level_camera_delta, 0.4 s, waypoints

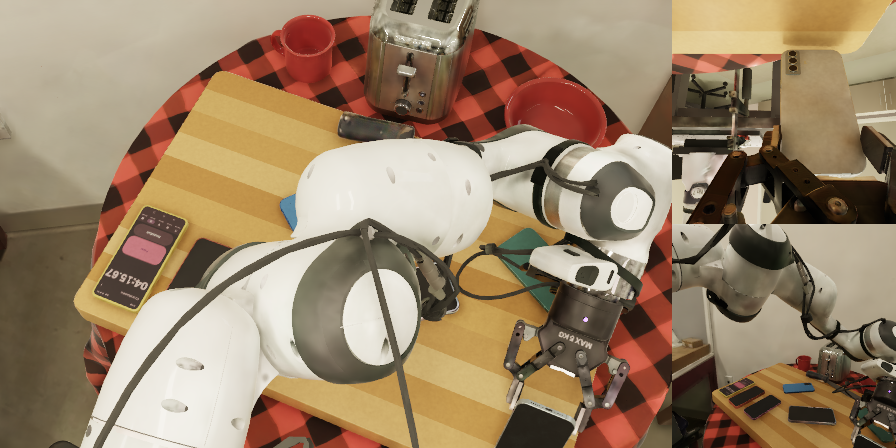R 247 986 279, -33 56 -76, 92 -1 -40, 71. Camera 1146, 0 88 48, 100 0 0

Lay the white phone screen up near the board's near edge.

R502508503501500500516
